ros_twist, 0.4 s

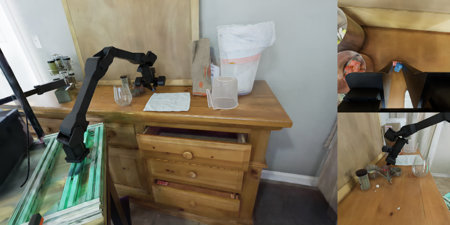R 540 -179 14, 51 -3 -86, -6 -100 0, 17. Camera -422 -465 351, 87 18 -46, 16 -98 -10

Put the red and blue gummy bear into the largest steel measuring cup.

twist: {linear: {x: 0.034, y: 0.120, z: 0.167}, angular: {x: -0.01, y: -0.17, z: -0.03}}
gripper: {position: 0.012}
